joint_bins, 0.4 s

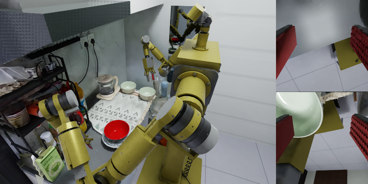R joints -57 83 -90 100 45 -147 -127, 350 -415 146, -32 32 -89, -41 -89 -17, 59. L joints -123 -58 112 -112 -62 119 -29, 414 431 169, -4 -22 -98, -25 -94 22, 59. Camera 9 740 830, 31 -76 -56, -93 -38 0

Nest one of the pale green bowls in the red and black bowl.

105 123 115 139 132 148 132 90 128 128 128 128 128 128 128 183
